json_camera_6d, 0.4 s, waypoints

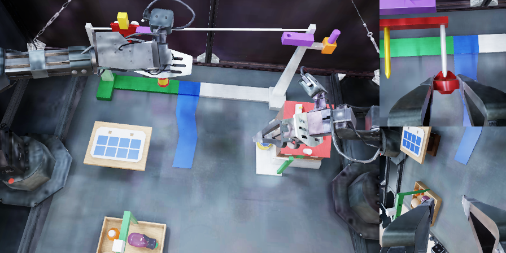R 157 25 657, -76 13 63, 65 12 75, 32. L -71 -146 777, 0 -10 99, 100 9 1, 24. Camera 838, 2 -44 -90
{"right": {"position": [0.157, 0.025, 0.657], "rotation": [-0.025, -0.983, 0.180, 0.647, 0.122, 0.753], "gripper": 0.032}, "left": {"position": [-0.071, -0.146, 0.777], "rotation": [0.087, -0.991, -0.102, 0.996, 0.086, 0.007], "gripper": 0.024}}

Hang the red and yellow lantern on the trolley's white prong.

{"right": {"position": [0.157, 0.025, 0.657], "rotation": [-0.025, -0.983, 0.181, 0.647, 0.122, 0.752], "gripper": 0.032}, "left": {"position": [-0.071, -0.152, 0.780], "rotation": [0.091, -0.990, -0.107, 0.996, 0.090, 0.011], "gripper": 0.017}}
